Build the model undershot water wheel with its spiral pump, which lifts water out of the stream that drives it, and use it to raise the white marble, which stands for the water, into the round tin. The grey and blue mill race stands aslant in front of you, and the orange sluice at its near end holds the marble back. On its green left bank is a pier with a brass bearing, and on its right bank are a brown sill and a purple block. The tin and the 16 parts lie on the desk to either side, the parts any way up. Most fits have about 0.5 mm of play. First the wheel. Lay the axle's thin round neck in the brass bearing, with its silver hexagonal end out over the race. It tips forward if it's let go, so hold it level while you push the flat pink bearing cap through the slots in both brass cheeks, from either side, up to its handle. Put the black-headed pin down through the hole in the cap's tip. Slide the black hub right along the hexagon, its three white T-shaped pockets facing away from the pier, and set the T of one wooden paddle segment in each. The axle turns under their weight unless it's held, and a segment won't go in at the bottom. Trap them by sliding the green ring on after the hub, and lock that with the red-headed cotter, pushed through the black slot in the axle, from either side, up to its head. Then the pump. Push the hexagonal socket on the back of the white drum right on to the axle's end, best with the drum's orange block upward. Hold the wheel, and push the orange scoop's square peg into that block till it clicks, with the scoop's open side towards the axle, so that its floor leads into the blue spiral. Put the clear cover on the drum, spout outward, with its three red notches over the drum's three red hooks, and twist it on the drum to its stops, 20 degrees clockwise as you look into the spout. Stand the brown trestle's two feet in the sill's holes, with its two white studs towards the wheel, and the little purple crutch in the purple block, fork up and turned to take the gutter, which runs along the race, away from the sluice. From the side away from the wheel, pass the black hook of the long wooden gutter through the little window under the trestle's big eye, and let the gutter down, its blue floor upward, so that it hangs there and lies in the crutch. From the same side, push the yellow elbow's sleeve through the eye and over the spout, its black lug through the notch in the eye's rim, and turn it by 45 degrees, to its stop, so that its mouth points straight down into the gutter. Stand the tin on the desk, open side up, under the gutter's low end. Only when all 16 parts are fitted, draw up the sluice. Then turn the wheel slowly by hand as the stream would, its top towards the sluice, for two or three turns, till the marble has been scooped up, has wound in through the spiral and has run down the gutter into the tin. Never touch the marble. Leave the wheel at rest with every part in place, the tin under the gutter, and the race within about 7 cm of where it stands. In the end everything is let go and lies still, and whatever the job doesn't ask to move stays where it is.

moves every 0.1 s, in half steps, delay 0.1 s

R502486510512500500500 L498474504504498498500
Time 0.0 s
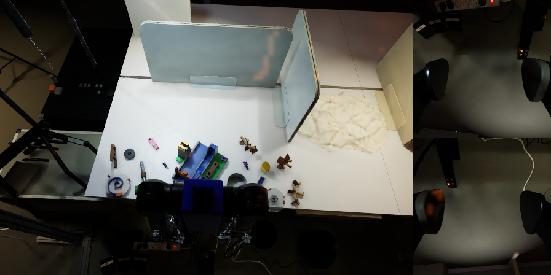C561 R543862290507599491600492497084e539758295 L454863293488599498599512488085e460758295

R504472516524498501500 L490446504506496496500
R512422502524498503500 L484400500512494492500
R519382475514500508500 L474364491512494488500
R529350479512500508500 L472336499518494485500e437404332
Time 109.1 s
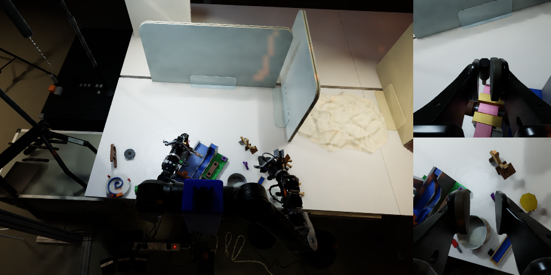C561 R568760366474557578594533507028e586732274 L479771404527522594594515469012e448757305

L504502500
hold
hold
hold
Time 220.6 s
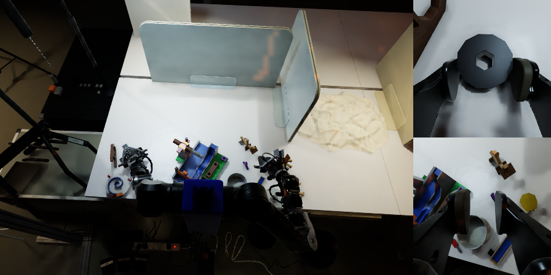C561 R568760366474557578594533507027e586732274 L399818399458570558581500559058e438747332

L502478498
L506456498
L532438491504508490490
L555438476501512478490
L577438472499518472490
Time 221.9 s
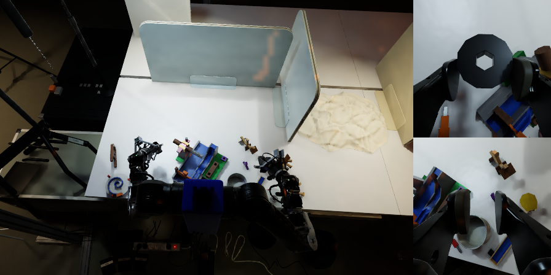C561 R568760366474557578594533507027e586732274 L444783389521578559584455531058e437754306

L599438479499520464490
R480504505512492500540 L601440481499520464490
R460506511522484499540 L606440483501522464490
R430514516532472503531 L612446491501522464490
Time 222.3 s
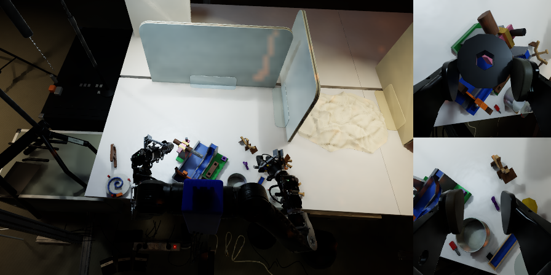C561 R565760367470551580594530516060e584734274 L463772384547571553574436520058e440755307

R417514525542466503511 L616452494501520464490e521504521
R411514527546464503500 L622466504501520466490e529506525
R409514529546464503500 L618478510501518472490
R409512531546464505500 L623488518499516472490
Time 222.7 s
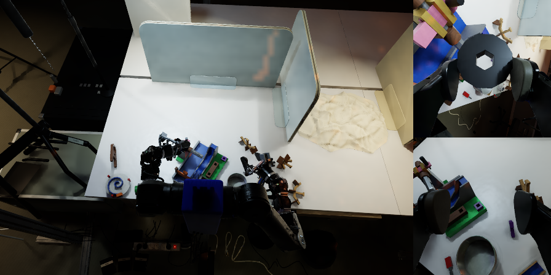C561 R549762371450526582586518547071e577741278 L485765383567559545561421512058e446756311

R409510531546464505500 L625494522499516470490
R409508533546464505500e484530573 L607496521499514476490e543500533
R409508533546464505500e497520586 L587496517499510480490e529498527
R411512531546462499500 L544498511502506490490
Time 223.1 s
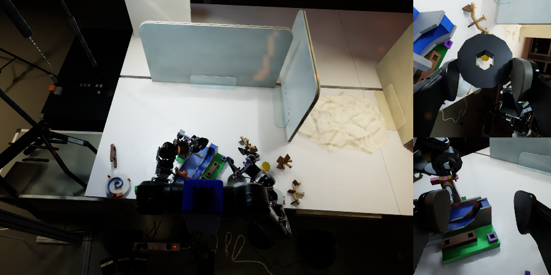C561 R530765375429499571571500571071e571749289 L505765386580548537549413507058e455757316

R415508535546462499500 L516496508
R425504532538468501500 L504496504
R437500530532476501500e485500593 L504494502
R467496521518488501500e496494558 L504496502
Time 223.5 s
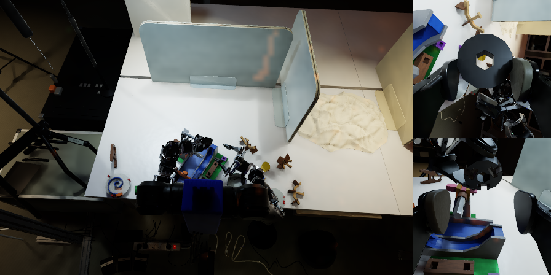C561 R517767379416482552554478581071e569751304 L507765387580547537548412507058e456757317

R486498510506494498500 L504496502
R498498506 L502496502
hold
hold
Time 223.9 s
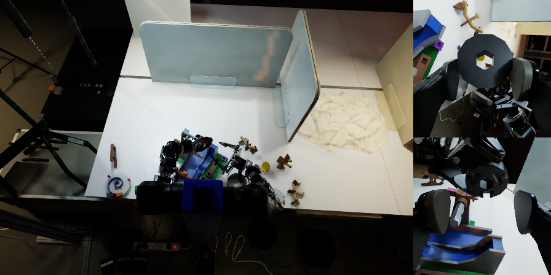C561 R515767381415482549552476582071e568750309 L507765387581546537547412506058e456757317

hold
hold
R488494514502502498500
R475488529
R465488531
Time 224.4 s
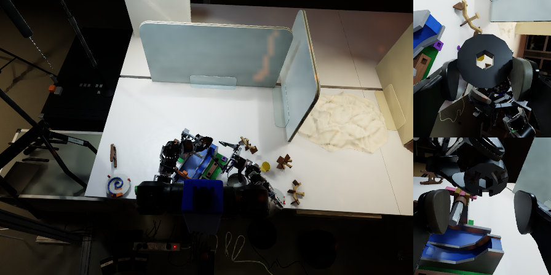C561 R514767383415483550553475581071e567751311 L507765387581546537547412506058e456757318

R465490525502502500500
R467498519e491500522
R468496515e493498522
R480496509500498498473
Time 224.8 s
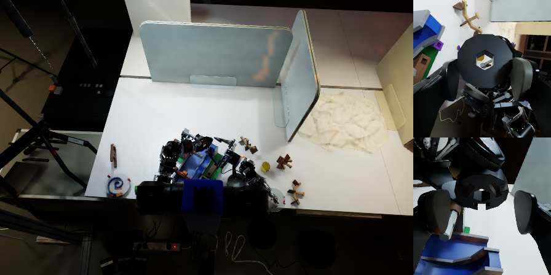C561 R507765387415483550553474581071e565751314 L507765387581546537547412506058e456757318

R492496506500498500473
R496498502500500500484
R496500500500500500486
R498500500500500500486
